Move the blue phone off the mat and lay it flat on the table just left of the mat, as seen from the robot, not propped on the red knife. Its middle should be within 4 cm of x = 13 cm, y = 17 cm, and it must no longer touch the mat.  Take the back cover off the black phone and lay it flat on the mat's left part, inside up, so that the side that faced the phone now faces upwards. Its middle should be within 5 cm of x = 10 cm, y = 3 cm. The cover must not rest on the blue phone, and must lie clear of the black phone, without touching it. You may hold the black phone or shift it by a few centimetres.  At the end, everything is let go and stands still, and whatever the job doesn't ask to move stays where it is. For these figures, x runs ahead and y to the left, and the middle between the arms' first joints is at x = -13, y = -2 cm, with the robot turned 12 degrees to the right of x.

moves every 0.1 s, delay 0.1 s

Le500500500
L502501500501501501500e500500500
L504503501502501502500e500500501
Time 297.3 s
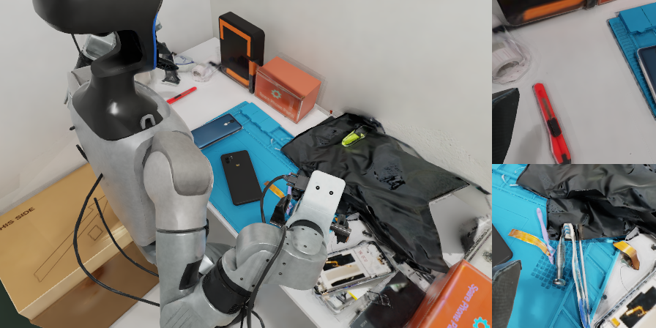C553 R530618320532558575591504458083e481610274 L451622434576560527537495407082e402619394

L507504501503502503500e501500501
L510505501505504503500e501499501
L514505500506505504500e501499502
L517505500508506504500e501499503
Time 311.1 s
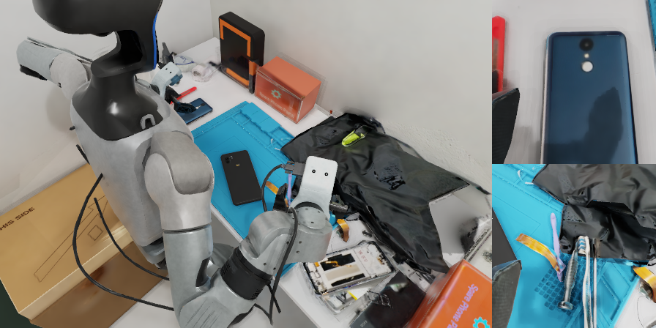C553 R530625333521559578596501474083e487610276 L457650424558566549565499424082e391593396

R487518539499485498500e518499506
R483519539499485499500e518499507
R479519538499485499500e519498507
R475520535500485499500e517498507
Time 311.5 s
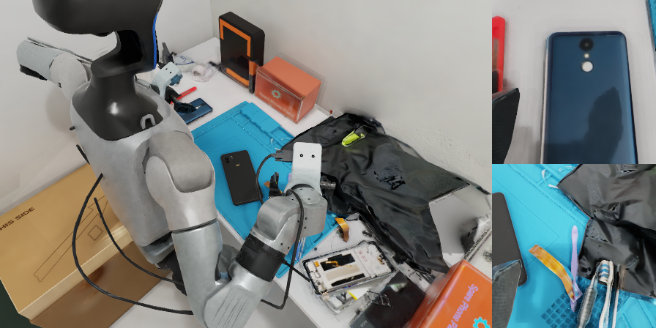C553 R526631346509561579599498490083e493610278 L457650424558566549565499424082e391593396

R473520533500485499500e516497507
R471519530500486499500e516497508
R470519526499488499500e516496508
R469520520499489500500e514496507
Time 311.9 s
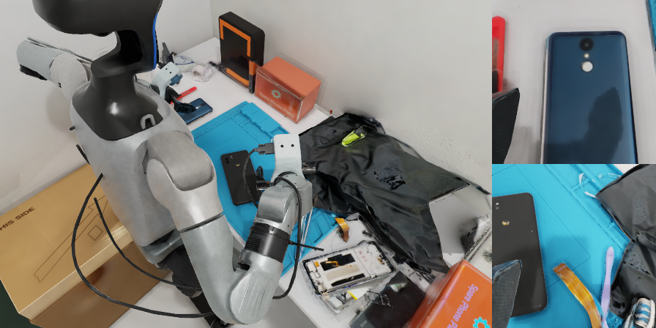C553 R518638356497561579600497506083e499609280 L457650424558566549565499424082e391593396

R468519516499490501500e513495507
R469518513499491501500e512495506
R471517509499492501500e512495506
R473516506499493502500e510495506
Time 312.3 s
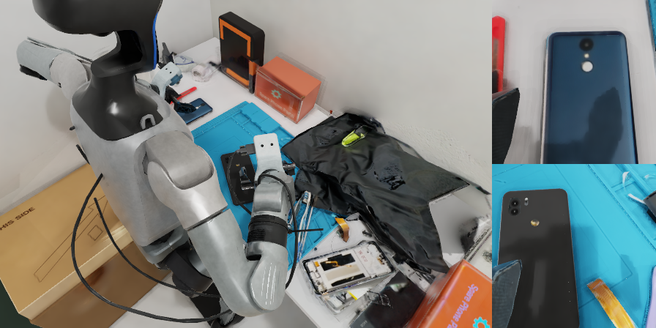C553 R508645361489563577599497517083e503608283 L457650424558566549565499424082e391593396

R476514503499494502500e509495505
R479511501499495501500e508496504
R482510499498496501500e506496503
R485507499499497501500e505497503
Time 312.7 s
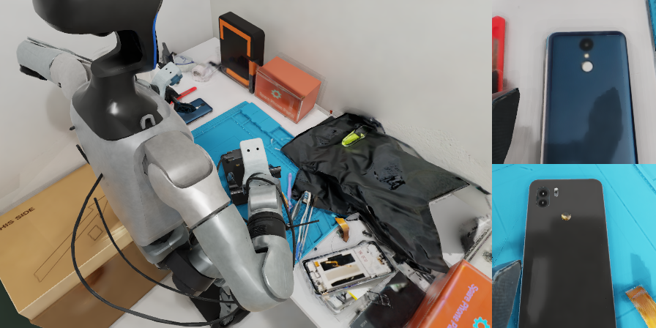C553 R501651361483565574597499523083e506606284 L457650424558566549565499424082e391593396

R488505500e504497503
R492502500e503498502
R496499501e502499501
R498497502
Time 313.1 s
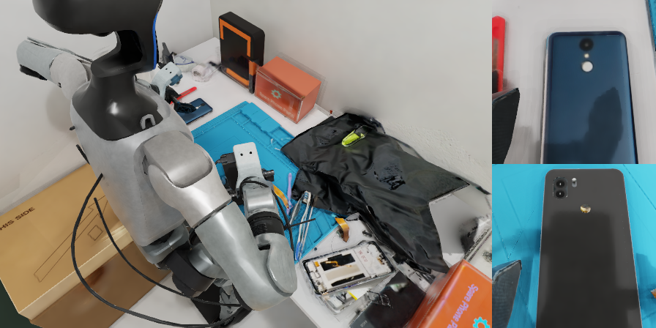C553 R497653361482566573597500524083e507605285 L457650424558566549565499424082e391593396

R499497502
R499497502
R499497502
R499497502
R499498502
R499498501
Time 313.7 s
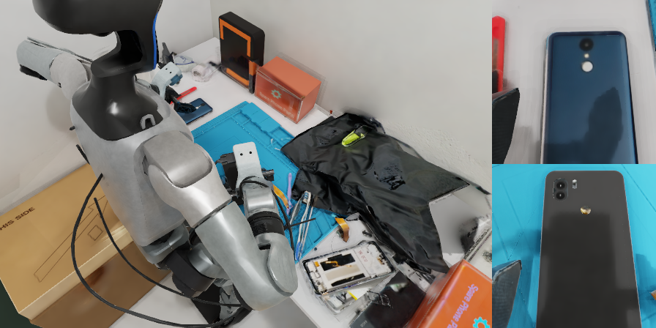C553 R497653361482566573597500524083e507605285 L457650424558566549565499424082e391593396

hold
hold
hold
hold
